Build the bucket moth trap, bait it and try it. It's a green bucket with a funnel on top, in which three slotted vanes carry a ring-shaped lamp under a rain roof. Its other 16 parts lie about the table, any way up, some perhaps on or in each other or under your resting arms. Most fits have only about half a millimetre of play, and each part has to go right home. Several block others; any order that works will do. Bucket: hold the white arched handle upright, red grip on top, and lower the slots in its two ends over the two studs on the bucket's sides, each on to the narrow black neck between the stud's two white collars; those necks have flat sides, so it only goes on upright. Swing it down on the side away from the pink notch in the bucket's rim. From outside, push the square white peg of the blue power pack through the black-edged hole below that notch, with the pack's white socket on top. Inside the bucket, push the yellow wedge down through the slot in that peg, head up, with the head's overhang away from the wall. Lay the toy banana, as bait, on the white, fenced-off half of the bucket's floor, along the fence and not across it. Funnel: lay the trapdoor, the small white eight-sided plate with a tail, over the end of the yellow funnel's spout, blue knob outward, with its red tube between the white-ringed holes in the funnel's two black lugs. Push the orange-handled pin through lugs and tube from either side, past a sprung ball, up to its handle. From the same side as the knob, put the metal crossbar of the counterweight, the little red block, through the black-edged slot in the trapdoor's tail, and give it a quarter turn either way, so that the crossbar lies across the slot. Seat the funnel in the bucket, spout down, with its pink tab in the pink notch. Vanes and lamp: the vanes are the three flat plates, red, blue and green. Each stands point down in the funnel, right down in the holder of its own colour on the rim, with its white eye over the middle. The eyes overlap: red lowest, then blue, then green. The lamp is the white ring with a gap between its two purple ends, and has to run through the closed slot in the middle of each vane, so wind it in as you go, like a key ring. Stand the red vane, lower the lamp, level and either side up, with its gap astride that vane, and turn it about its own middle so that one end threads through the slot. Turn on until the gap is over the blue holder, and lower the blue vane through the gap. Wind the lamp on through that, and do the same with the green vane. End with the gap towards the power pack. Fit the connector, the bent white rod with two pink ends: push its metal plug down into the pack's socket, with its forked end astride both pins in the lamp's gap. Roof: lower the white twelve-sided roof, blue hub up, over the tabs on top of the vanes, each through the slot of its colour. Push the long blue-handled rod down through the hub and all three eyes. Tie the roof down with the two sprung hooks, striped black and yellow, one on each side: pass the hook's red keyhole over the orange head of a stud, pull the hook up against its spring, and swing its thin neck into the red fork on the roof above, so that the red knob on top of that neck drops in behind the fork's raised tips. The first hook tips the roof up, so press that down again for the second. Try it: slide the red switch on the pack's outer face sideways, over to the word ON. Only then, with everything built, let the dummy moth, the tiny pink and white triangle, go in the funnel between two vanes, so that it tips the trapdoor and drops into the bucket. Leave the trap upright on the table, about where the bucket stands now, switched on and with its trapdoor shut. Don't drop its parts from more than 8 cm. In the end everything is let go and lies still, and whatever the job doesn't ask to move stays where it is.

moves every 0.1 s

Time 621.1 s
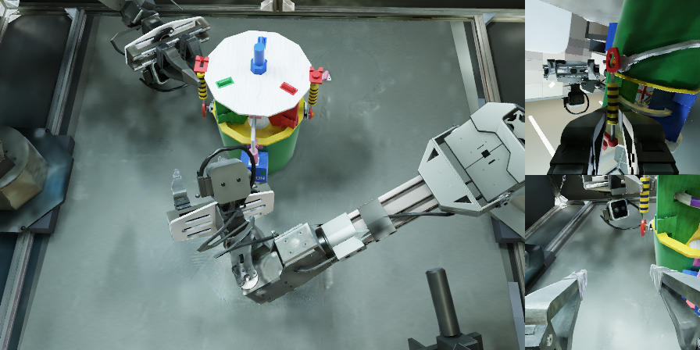C564 R473667335460526588592517536063 L475661367561506421423481439011

L503499500
L504500500
L504500500
L504500499
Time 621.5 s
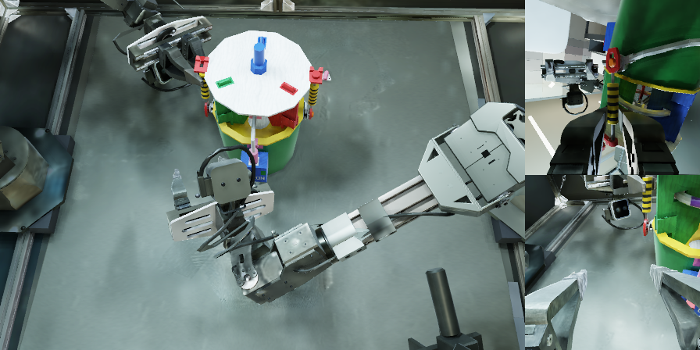C564 R473667335460526588592517536063 L476661368561506421423482439011

L503500499
L504499500
L502499501
L501500500
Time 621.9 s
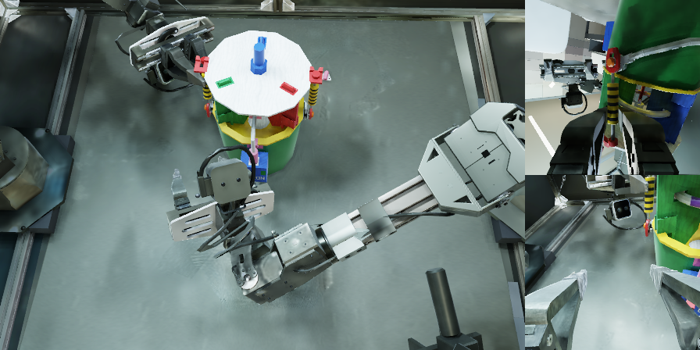C564 R473667335460526588592517536063 L477660367561506421423481439011

hold
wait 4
L500499501
L500498501
L499497502500499500490
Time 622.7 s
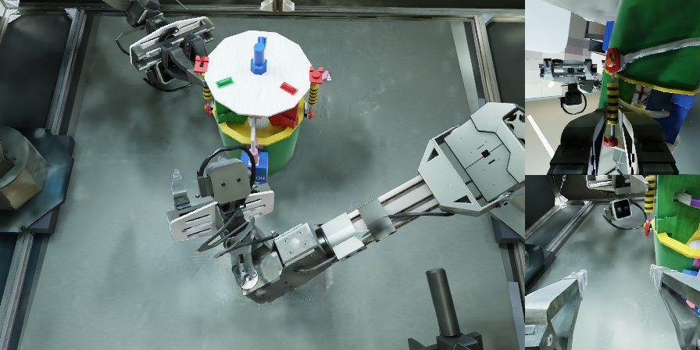C564 R473667335460526588592517536063 L477660367561506421423481439011

L499496502
L500494502
L499491503
L500488504
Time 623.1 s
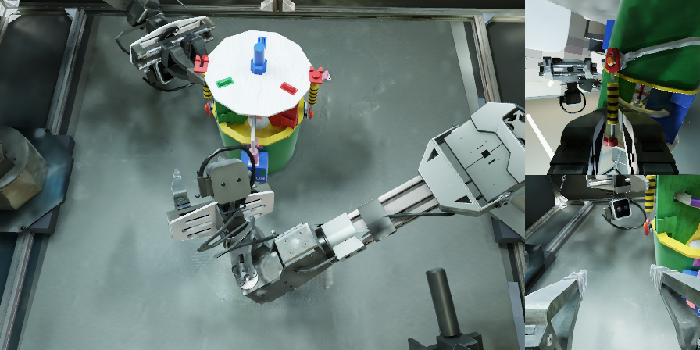C564 R473667335460526588592517536063 L477660368561506421423479439011

L499487503
L499486504
L499486504502499498490
L499488503
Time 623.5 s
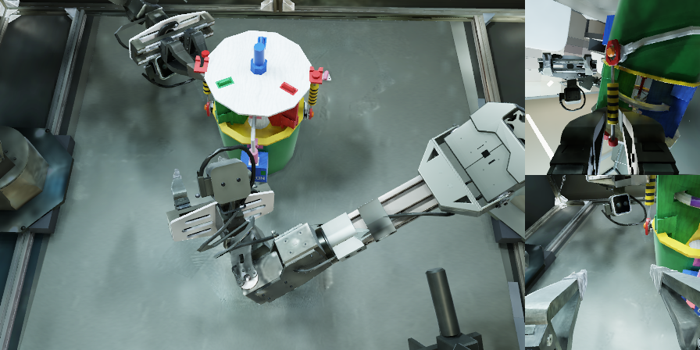C564 R473667335460526588592517536063 L477658368561506421423479439011

L499491503
L499492503
L499493503
L499495503
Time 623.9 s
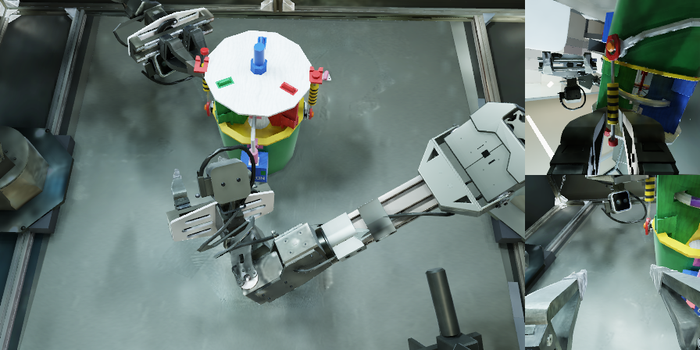C564 R473667335460526588592517536063 L477656369562506421424481439011

L499497502
L499498501
hold
hold
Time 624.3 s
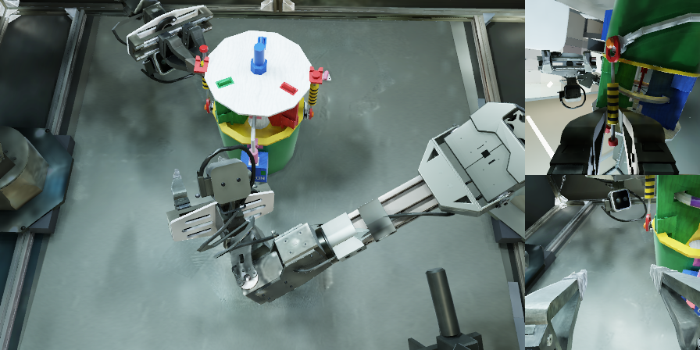C564 R473667335460526588592517536063 L477656369562506422424481438011

hold
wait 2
R488492497500495506460
R477483494500490512460
R470475491499487516460
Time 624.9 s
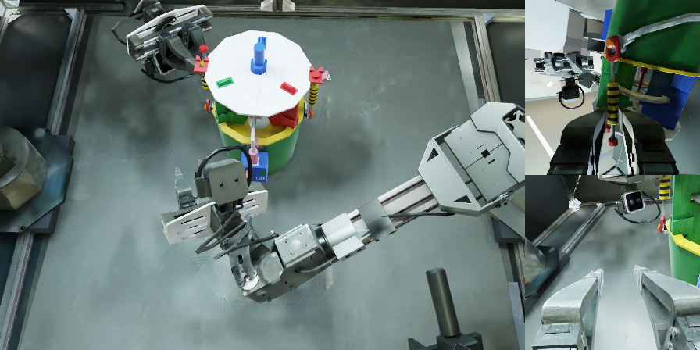C564 R469664333452522585587524543024 L477655369562506422424481438011

R468470490499486517477
R468465486499484517490
R469462484499483517500
R471459482498482517500
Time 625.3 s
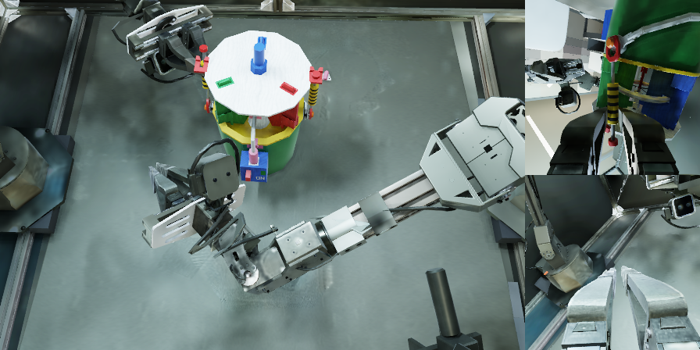C564 R457656328434512574571540558005 L477655369562506422424481438011

R472460481498482516500
R474462478498481514500
R476461476498481513500
R479462473498480512500
